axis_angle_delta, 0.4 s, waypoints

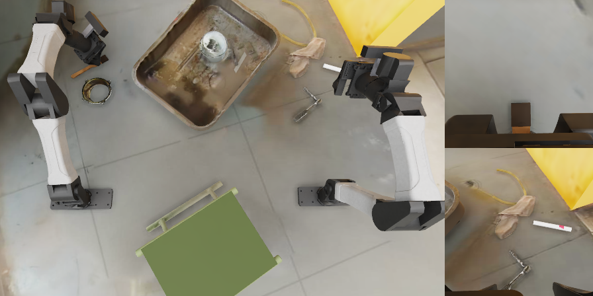R 331 -434 228, 74 -2 -68, -2 -100 0, 73. L 527 435 17, 23 -32 -92, -79 -61 1, 20. Camera -44 12 943, 24 -7 -97, -1 -100 7

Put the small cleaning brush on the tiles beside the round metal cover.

right position: 0.0 0.0 0.0
left position: 0.2 0.1 -0.4; rotation: 0.65 -0.64 -0.41 1.4; gripper: 0.0
